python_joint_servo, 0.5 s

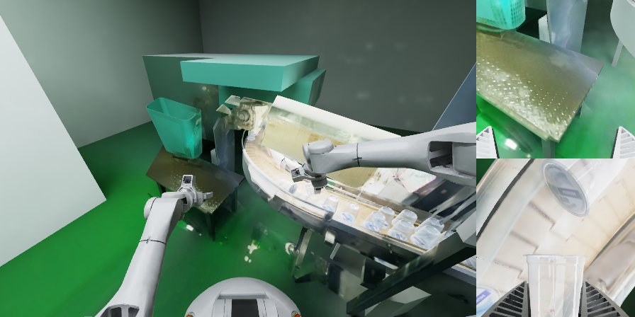R joints 12 -46 -110 -97 -4 -62 46, 509 -347 75, 43 -34 -84, 90 4 44, 51. L joints 67 0 1 -102 1 54 -1, 525 215 16, 78 -2 -62, -3 -100 0, 119. Base. Camera -115 23 640, 84 0 -54, -1 -100 0
right.servo_j([0.210, -0.809, -1.912, -1.690, -0.064, -1.089, 0.795])
right.gripper.move(0.051)
left.servo_j([1.162, 0.000, 0.016, -1.776, 0.010, 0.938, -0.019])
left.gripper.move(0.119)
base.move(0.000, 0.000, 0.000)

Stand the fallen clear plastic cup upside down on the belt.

right.servo_j([0.275, -0.705, -2.088, -1.671, -0.189, -1.087, 0.848])
right.gripper.move(0.046)
base.move(0.000, 0.000, -0.001)
